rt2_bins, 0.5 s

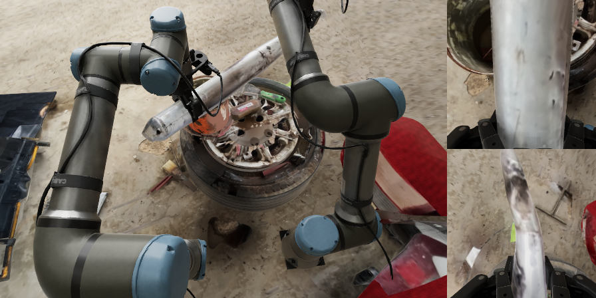R 725 -372 413, 8 -24 -97, -79 -60 9, 44. L 373 86 404, -2 -2 -100, -79 -61 3, 74. Camera -160 11 1053, 51 -3 -86, -10 -99 -2

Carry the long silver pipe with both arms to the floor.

0 140 119 125 141 110 88 243 217 165 126 141 111 88 157
